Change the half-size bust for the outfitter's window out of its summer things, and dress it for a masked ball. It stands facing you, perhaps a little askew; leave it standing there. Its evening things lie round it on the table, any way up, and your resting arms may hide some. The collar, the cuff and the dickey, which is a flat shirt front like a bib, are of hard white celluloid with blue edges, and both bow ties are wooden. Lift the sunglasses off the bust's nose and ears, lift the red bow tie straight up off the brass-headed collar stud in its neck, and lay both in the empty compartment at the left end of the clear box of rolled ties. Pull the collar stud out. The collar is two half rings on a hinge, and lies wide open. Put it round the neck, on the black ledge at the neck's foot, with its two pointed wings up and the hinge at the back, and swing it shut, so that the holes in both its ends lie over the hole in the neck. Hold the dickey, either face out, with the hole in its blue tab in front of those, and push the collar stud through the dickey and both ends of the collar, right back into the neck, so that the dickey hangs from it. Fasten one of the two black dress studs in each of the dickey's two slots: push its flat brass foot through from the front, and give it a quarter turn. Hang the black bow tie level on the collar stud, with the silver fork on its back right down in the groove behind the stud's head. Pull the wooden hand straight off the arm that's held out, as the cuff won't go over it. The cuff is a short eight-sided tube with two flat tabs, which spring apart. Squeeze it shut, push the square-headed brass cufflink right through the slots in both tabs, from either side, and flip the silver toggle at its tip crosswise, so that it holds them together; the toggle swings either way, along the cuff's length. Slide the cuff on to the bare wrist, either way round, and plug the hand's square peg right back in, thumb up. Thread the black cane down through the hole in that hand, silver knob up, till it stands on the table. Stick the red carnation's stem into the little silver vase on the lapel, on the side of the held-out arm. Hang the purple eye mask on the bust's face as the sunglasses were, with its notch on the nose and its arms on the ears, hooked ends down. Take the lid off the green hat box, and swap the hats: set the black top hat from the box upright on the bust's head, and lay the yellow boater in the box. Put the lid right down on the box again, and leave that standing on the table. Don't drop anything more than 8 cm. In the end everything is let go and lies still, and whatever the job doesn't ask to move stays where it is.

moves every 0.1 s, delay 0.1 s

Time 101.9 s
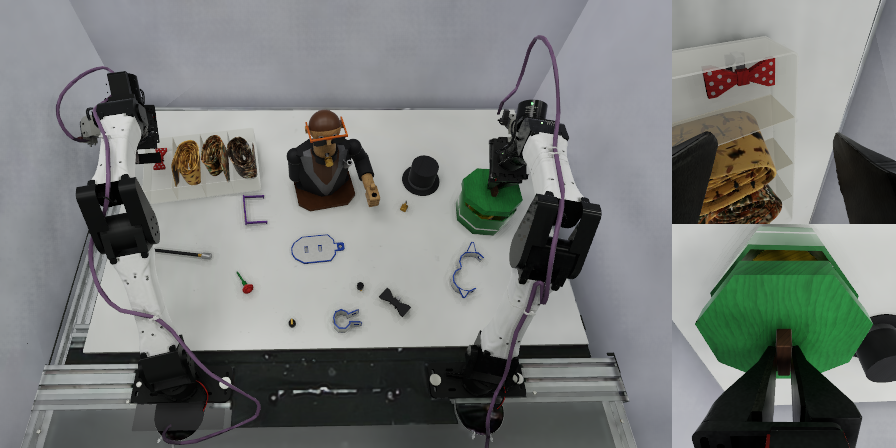C560 R603714401503592540400500506012 L391714431465583543485450585086

R500502497
R500500498
hold
hold
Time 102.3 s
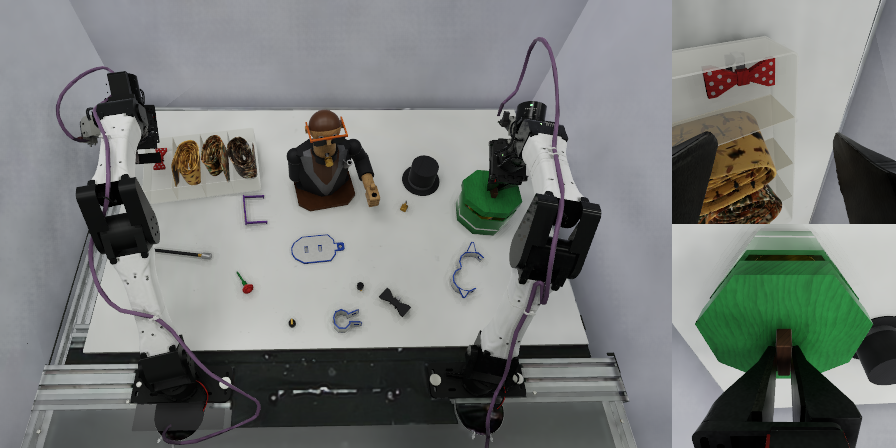C560 R603715400503592539400500507012 L391714431465583543485450585086

hold
R500498500
R500498500
R500498499
R500498498
R500499496
R500498495
R500496495
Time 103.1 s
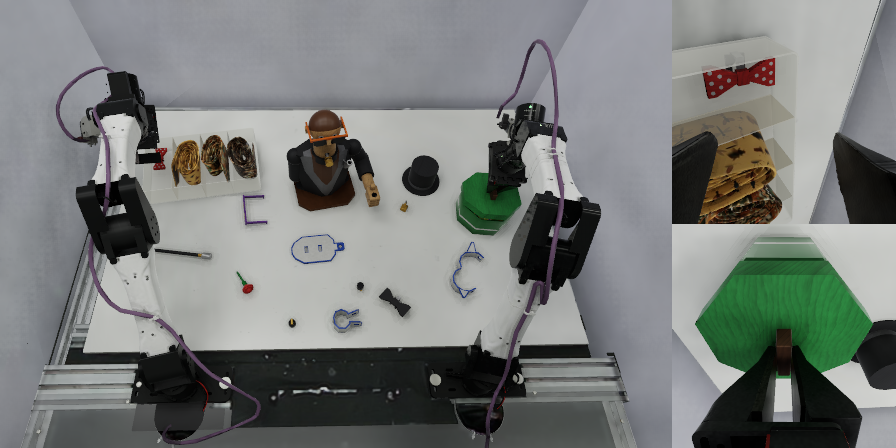C560 R603716399503593538400500507012 L391714431465583543485450585086

R500493496503500500490
R500491497
R500491498
R500492499
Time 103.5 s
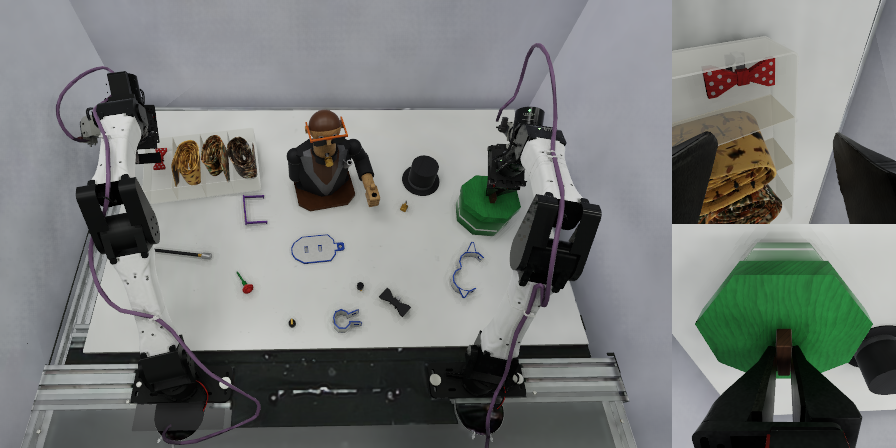C560 R603717398503592538400500507012 L391714431465583543485450585086

R500493500
R501493500
R500493500
R501494500
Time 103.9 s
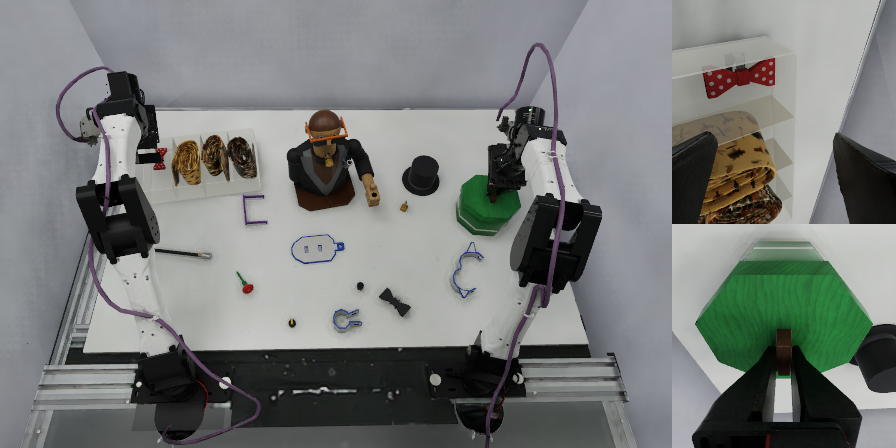C560 R603716398503592539400500507012 L391714431465583543485450585086

R500497500
hold
hold
hold
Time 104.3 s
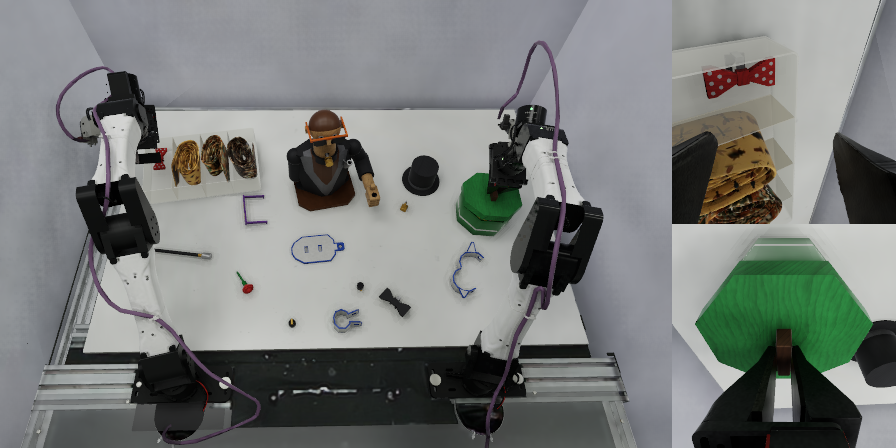C560 R603715398503592540400500507012 L391714431465583543485450585086

hold
R500502501501500500490
R500503501
R500504501502500500490
R500503501503500500490
R500502501504500499490
R500501502504500499490
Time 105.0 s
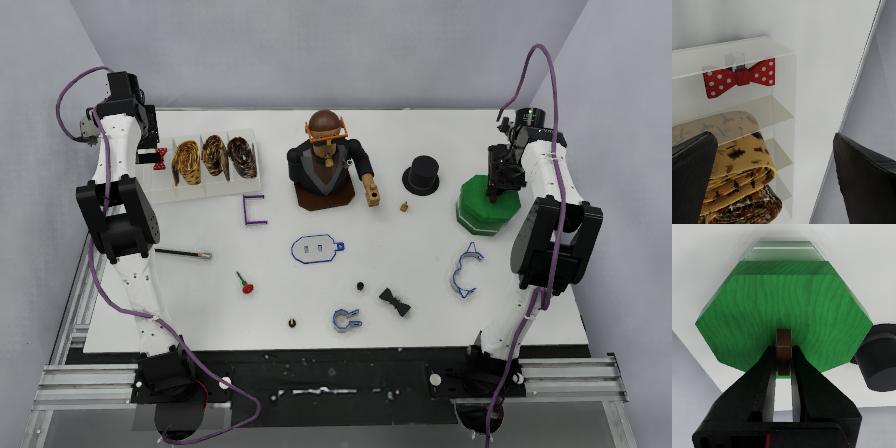C560 R602717398503592540400500507012 L391714431465583543485450585086

R500500502504500500490
R501501502504500500490
R500502502504500499490
R500501503504500499490
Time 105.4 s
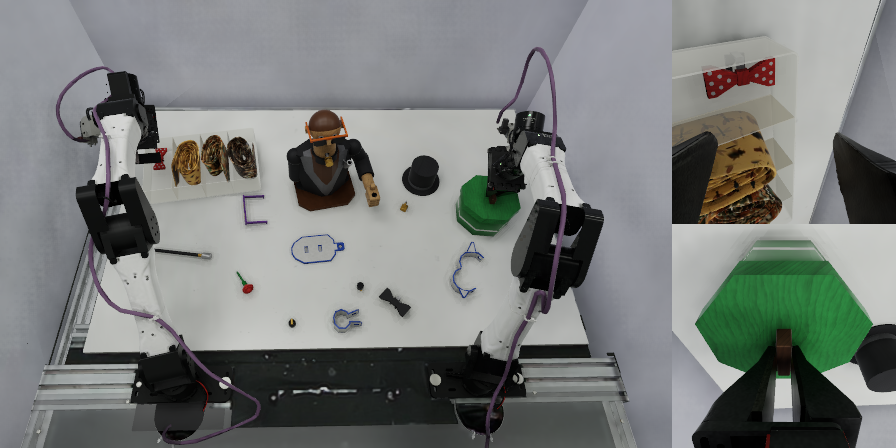C560 R602717397504591542400501507012 L391714431465583543485450585086

R500501503504500500490
R501501503504500500490
R501502503504500499490
R500501504504500499490
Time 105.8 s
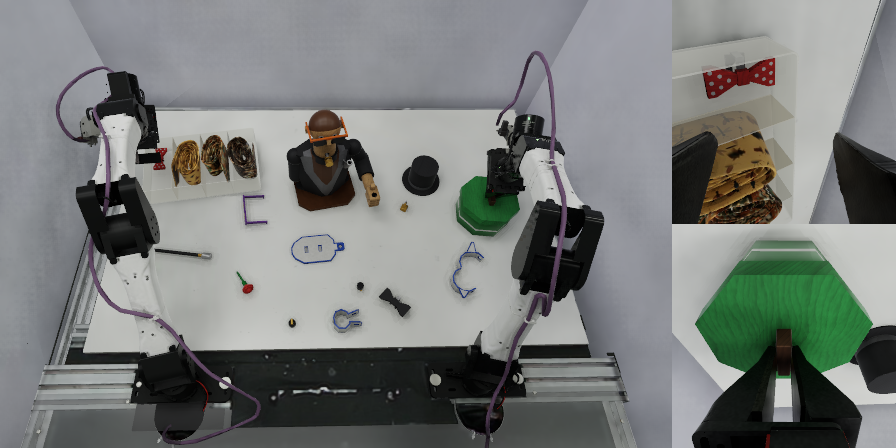C560 R602718397504590544400501507012 L391714431465583543485450585086

R500502504504500500490
R501503504504500500490
R501504503504500499490
R500504502504500500490
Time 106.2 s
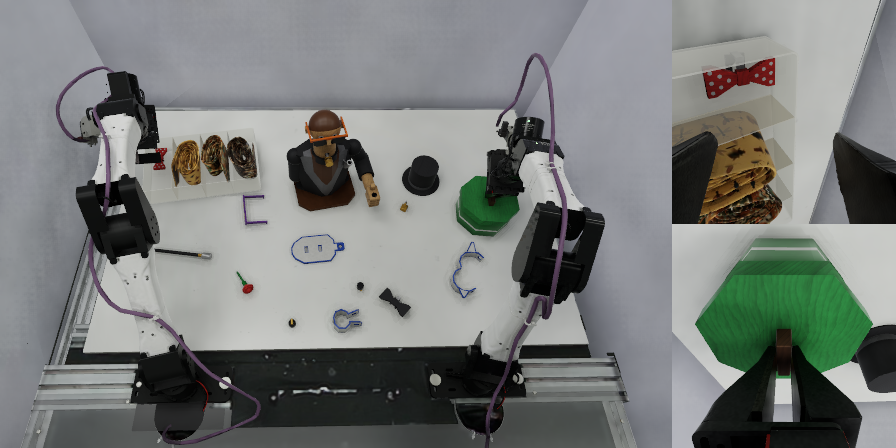C560 R602719397505588547400502507012 L391714431465583543485450585086

R500505502503500500490
R500505502
R500504502
R500504502
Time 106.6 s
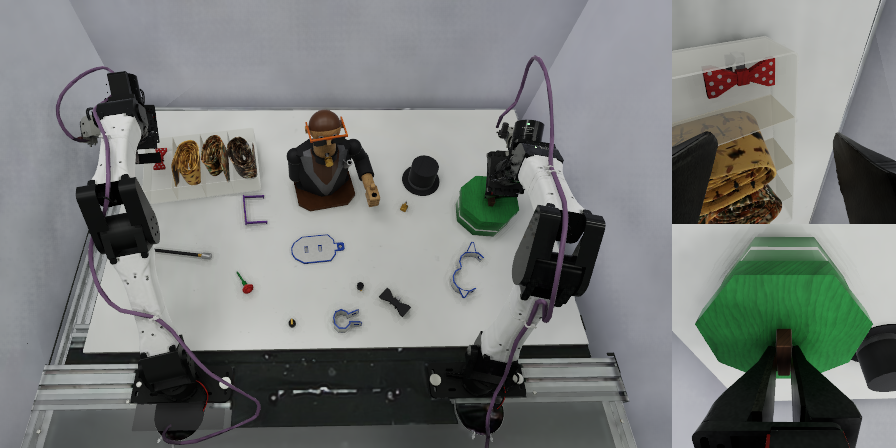C560 R602719397505587549400502507012 L391714431465583543485450585086

R500504502
R500504502
R500504502
R500504502
R500504501
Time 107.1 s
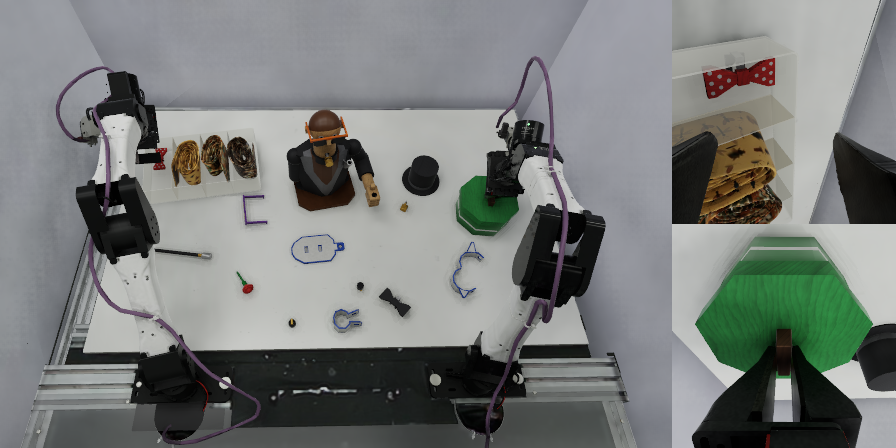C560 R602719398505587549400502507012 L391714431465583543485450585086

R500504500
R500504500
R501503499
R500503499
